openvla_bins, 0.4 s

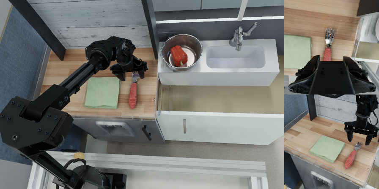R -28 -56 715, 18 36 91, 98 -11 -15, 49. Camera 704, -17 -37 -91

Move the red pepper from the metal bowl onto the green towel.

165 109 109 125 122 109 224
